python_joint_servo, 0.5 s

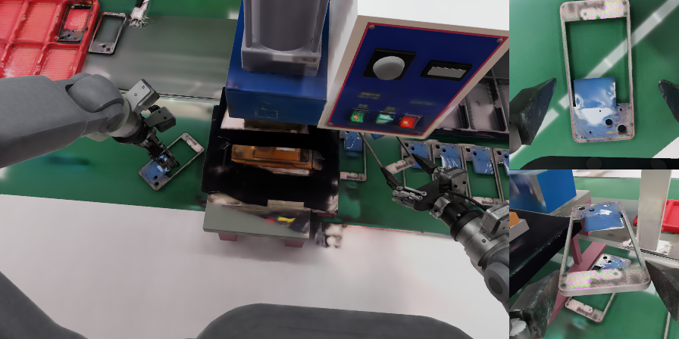R joints -97 31 51 127 56 -20 -8, 467 -226 159, 80 49 -35, 52 -85 -1, 77. L joints -74 -51 138 -99 -100 24 19, 490 296 60, 20 -19 -96, -69 -72 0, 88. Camera 91 43 878, 42 4 -91, 10 -100 0
right.servo_j([-1.686, 0.544, 0.897, 2.217, 0.984, -0.351, -0.144])
right.gripper.move(0.077)
left.servo_j([-1.293, -0.887, 2.403, -1.733, -1.739, 0.426, 0.331])
left.gripper.move(0.088)

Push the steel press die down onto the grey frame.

right.servo_j([-1.540, 0.266, 0.802, 1.996, 1.076, -0.198, -0.532])
right.gripper.move(0.063)
left.servo_j([-1.443, -0.696, 2.508, -1.782, -1.474, 0.130, 0.539])
